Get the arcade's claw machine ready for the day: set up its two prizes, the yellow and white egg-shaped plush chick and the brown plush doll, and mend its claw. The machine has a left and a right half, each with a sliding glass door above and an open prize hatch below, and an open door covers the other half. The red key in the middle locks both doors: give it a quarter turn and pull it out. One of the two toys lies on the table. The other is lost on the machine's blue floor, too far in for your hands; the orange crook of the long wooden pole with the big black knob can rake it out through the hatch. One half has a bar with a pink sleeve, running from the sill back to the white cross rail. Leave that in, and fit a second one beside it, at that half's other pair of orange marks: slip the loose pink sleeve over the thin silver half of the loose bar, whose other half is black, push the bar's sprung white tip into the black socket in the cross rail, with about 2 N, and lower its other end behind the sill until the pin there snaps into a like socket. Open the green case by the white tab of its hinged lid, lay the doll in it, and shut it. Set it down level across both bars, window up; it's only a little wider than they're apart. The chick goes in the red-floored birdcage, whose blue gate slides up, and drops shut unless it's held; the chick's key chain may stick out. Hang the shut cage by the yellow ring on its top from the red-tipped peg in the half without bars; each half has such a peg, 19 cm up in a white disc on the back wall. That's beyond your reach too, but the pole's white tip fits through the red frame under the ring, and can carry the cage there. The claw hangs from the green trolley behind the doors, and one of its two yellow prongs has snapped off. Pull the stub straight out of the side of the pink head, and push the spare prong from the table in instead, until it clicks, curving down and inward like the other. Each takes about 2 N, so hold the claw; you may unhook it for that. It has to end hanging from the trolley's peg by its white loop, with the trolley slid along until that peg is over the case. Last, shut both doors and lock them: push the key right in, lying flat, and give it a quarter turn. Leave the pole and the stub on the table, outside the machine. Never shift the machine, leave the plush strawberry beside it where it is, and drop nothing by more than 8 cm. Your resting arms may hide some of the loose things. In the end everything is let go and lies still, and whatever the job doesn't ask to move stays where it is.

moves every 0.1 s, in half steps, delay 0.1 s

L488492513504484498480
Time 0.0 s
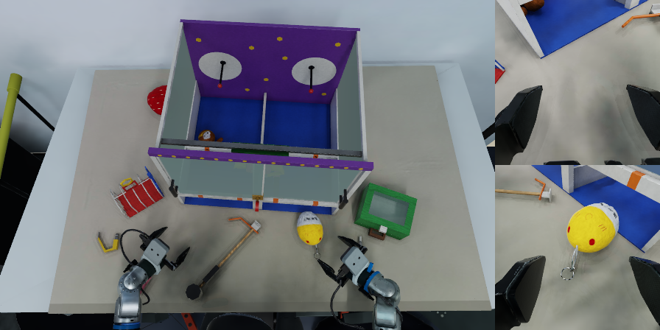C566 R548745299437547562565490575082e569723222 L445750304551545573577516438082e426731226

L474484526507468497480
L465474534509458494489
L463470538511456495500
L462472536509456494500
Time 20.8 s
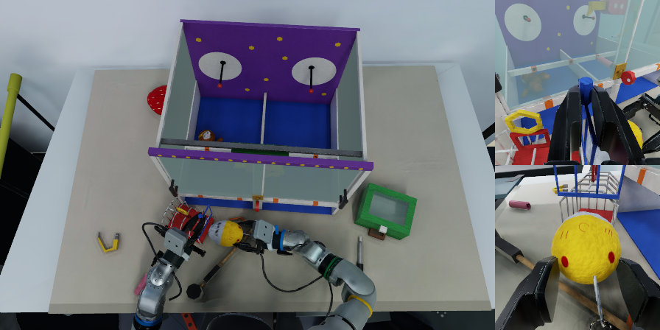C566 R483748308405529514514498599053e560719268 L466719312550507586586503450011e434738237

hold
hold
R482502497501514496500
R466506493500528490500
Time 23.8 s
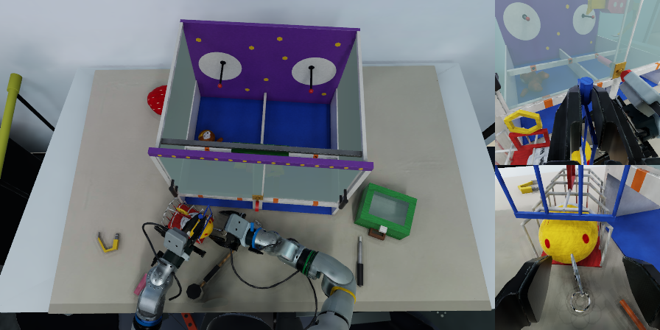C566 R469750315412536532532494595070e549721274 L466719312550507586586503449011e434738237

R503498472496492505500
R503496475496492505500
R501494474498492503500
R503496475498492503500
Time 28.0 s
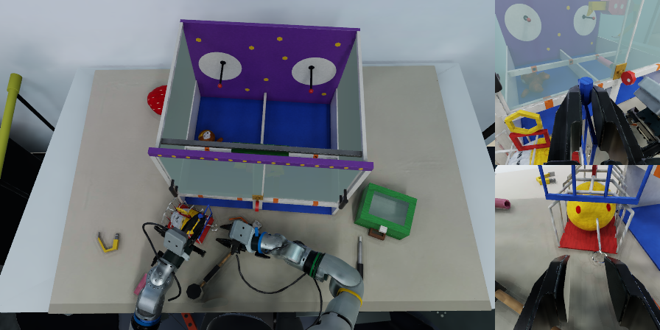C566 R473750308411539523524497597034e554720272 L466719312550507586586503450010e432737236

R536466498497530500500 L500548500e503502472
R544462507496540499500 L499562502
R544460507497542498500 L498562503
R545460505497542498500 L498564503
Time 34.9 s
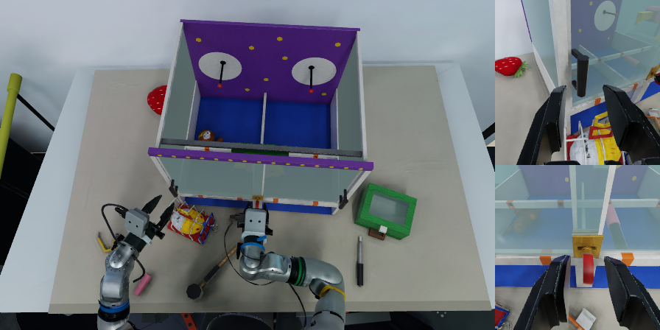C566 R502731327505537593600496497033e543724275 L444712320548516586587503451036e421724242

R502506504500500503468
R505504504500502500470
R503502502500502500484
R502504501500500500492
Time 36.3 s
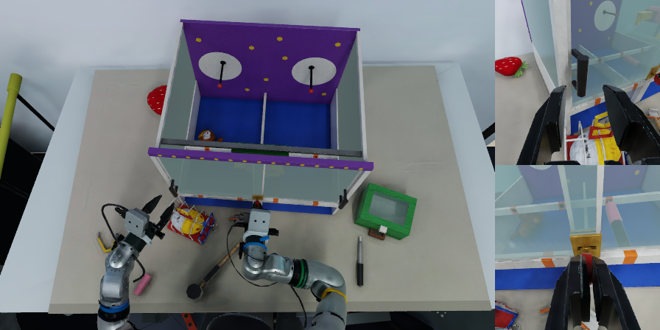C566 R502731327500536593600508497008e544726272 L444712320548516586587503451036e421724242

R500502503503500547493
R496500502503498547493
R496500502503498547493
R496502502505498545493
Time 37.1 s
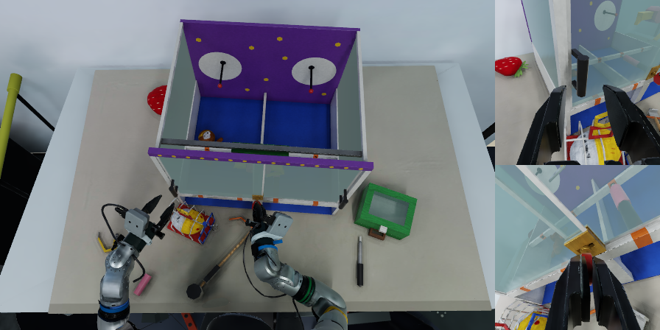C566 R502731327483526595579561497008e546735260 L444712320548516586587503451036e421724242

R494500501503498547493
R493500503503498547493
R493500503502498548493
R492500501502498548492
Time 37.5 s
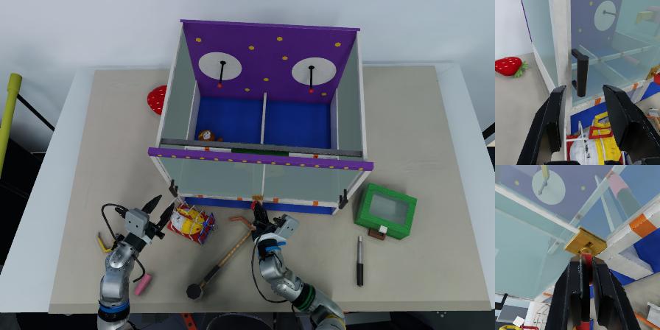C566 R502731327477518596559581499008e545738254 L444712320548516586587503451036e421724242

R492498501503496547492
R492498501503496547492
R492496501503496547492
R492498501502498548492
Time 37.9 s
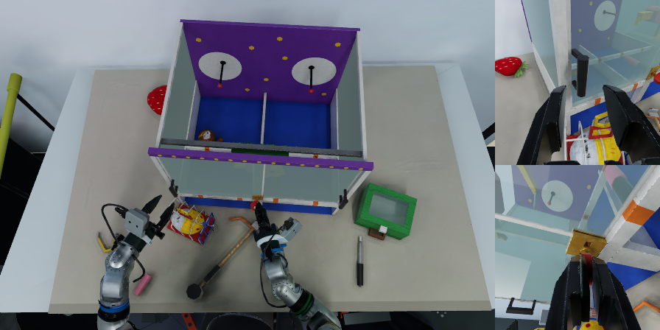C566 R502731327473509596534594500008e543741249 L444712320548516586587503451036e421724242

R490498503502498548492
R490496503505496548492
R489496502502496531492
R489496502501496516492
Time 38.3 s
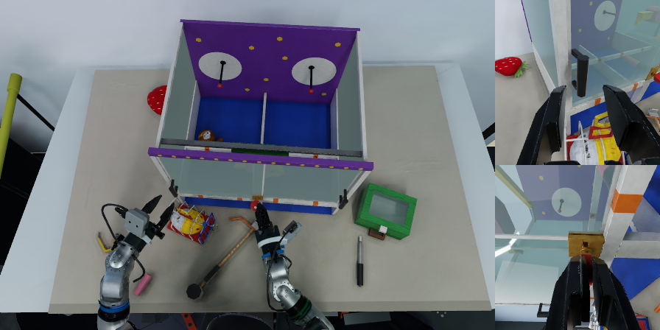C566 R502732327472499596508600503008e540742245 L444712320548516586587503451036e421724242

R489496502499496504492
R489496502
R489496502
R489496502
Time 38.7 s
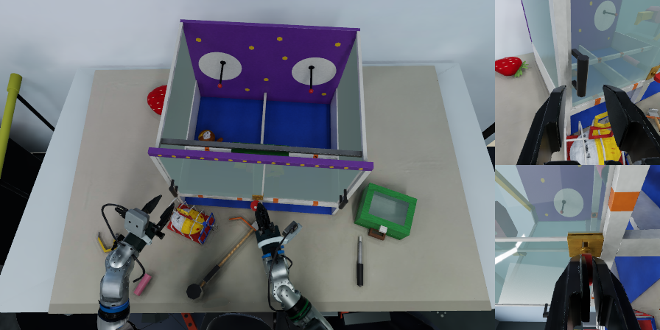C566 R502732327472498596504600503008e540742244 L444712320548516586587503451036e421724242

R489496502
R489496502
R489496502
R489496502
R489496502
R489496502
R489496502
R491496486 L507504515
R492496470 L515506530
R492496453502496501492 L520510541
R492498443 L521516542
R518502451503498485492 L515516528499500502474
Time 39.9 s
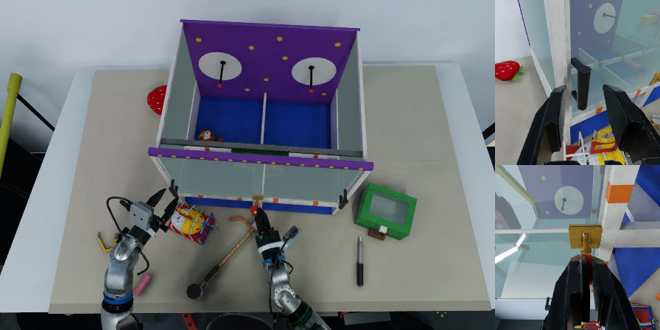C566 R502732323472498596504600503008e541742241 L447712325549514586587503450036e422724246

R541500460505500472492 L506512512499500502474
R560500474505500462492 L502508501498500499486
R567500482504502461492 L500504500
R544500490503502475492
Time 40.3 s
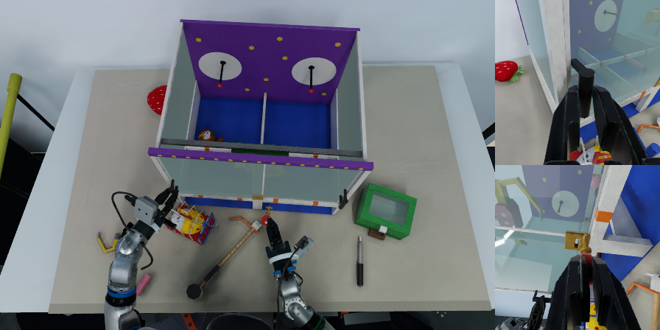C566 R511733317473501596522597505008e549740235 L449714328549515586587503450013e423724248

R545502488503504475492
R557504489503504468492
R546502491501502474492
R537500492502500477492 L530504499
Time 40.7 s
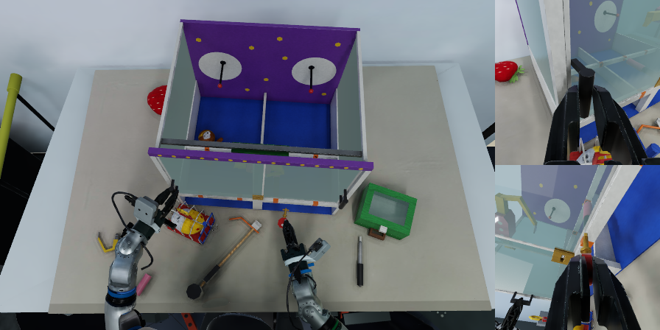C566 R522735316477505597541591505008e558736232 L449714328549515586587503450013e423725249

R543504492503502475492 L560504496
R546508491500502473492 L570502496
R543506494500500473492 L572502495
R545508495498498469492 L578504494
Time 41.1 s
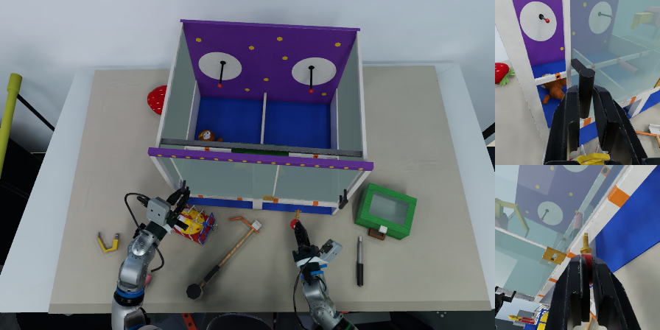C566 R530736316479507597555583506008e564731230 L457714327549514586587502450013e426727251

R541512495497498470492 L571502494
R540516496495498472492 L571502494
R540516496494498471492 L576504493
R537516497493496473492 L572502495
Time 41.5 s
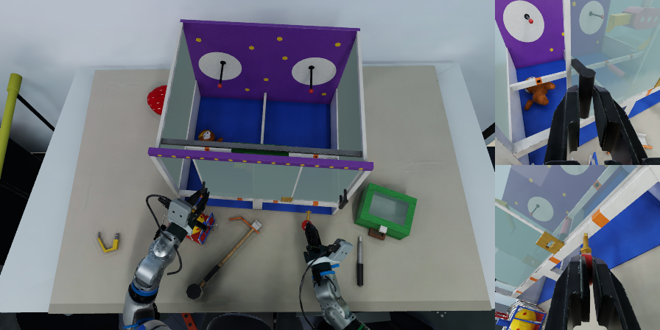C566 R537737315479512597570571506008e569725229 L470714326549515586587502450013e431730255

R534516497493496473492 L572504495
R537518500489496470492 L576504493
R534516497490496473492 L571504494
R537518500488494469492 L565504495
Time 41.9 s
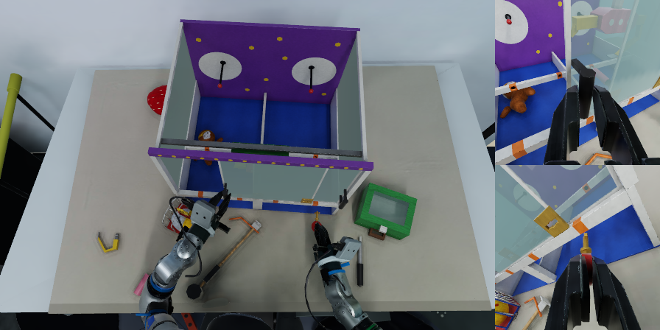C566 R544740315479519596582557506008e573719230 L483714325550515586586501450013e439732261

R540522499488494465492 L563504494
R546526501485492460492 L561504494
R546524501486492458492 L556504494
R545522503484490457492 L537504497
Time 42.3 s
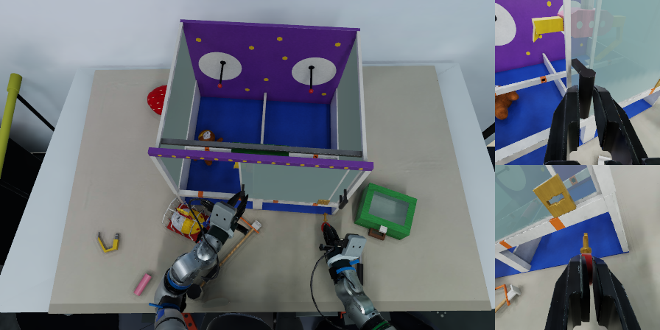C566 R551744315480531593592539507008e577712231 L494714324549515586587502451013e446733265

R545522503485490455492 L520504497
R545524503485490455492 L506502499500502503522
R546526501485490455492 L501502498500502503522
R539536501487492463492 L502498497502502501513
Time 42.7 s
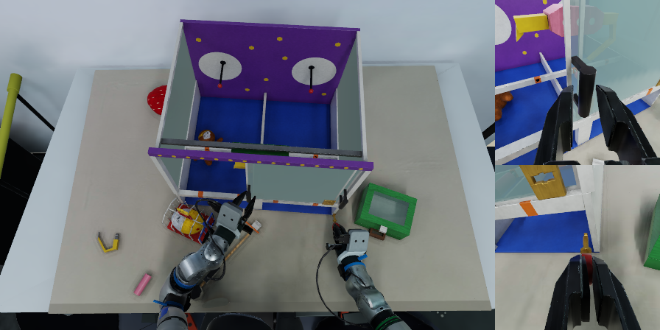C566 R558747316483543589598514512008e578707233 L496714324548516586587503451027e449734266

R534546500489494470492 L502496497
R523548499493498483492 L488490472
R514544498495500489492 L474486447
R510532497 L475482443
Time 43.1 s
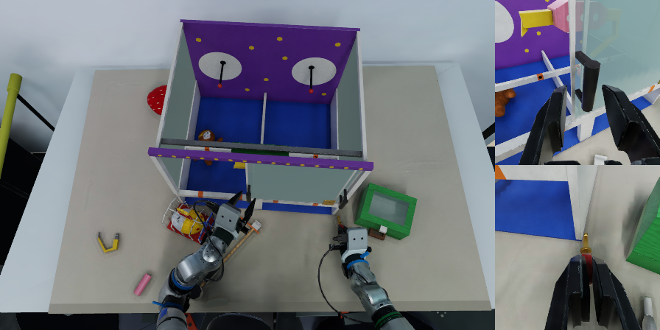C566 R562754316486550586599501515008e578708235 L494715322547517586587503452034e448734265

R508516499 L488484465
R508510496 L499490484
R509512494495502496527 L505496494
R509510494496502499527 L506496495
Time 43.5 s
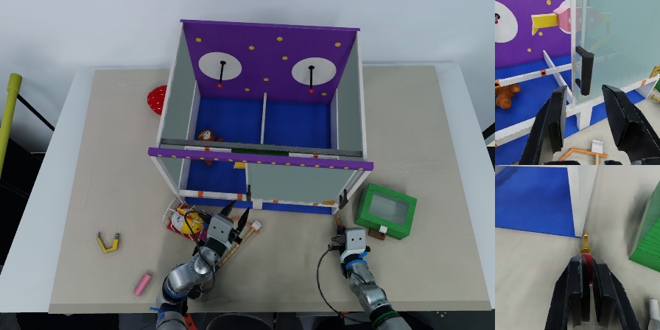C566 R562756317486549586599499516011e578710236 L491713317548516586587503451034e447735263

R508506496497502498520 L506496495
R507500497 L506496495
R506500499 L506496495
R504500498 L504498498
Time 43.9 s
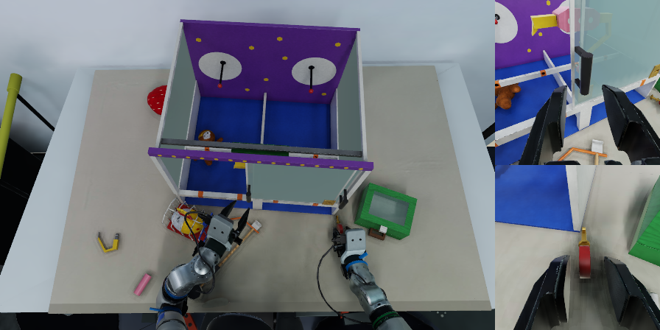C566 R562758316487551585599499516034e578710236 L491713317548516586587503451034e447735263

L503498500
hold
hold
R502482487
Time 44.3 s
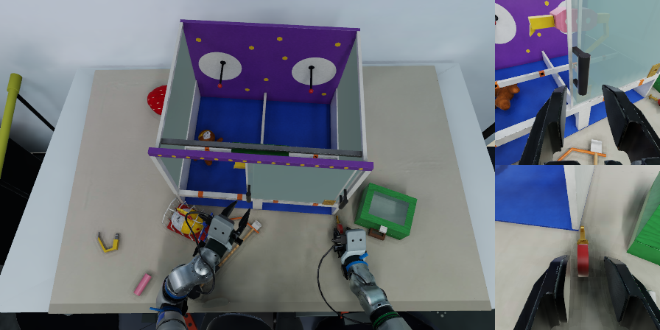C566 R563758316487551585599499515034e578709235 L492713317549516586587504450034e447735263

R503468475
R501462471
R497468488
R496474492 Le486494502
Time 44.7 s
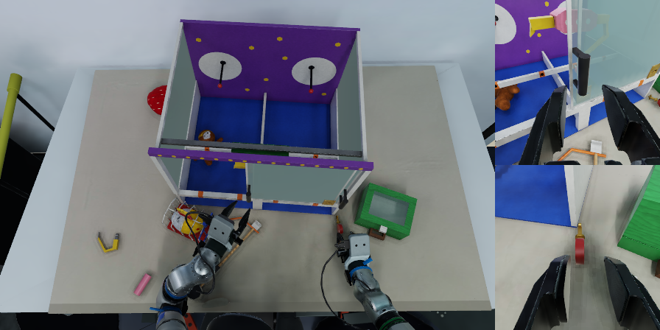C566 R564753312488552585599497516034e579703233 L492713317549515586587503450034e447735263

R498478489 Le486492502
R499478487
R500480490
R500482493
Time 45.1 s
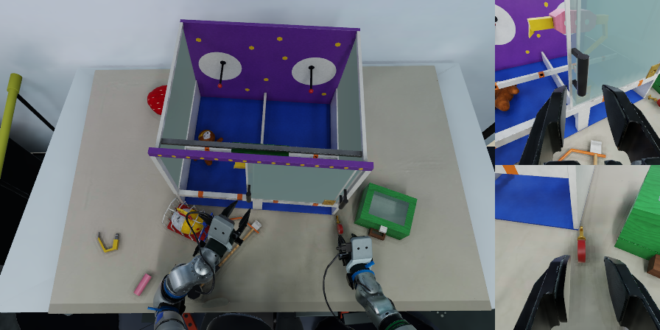C566 R564750309488551585599497516034e579698232 L492713317549515586586504450034e445735263

R501486491
R500486493
R500486493
R501490496
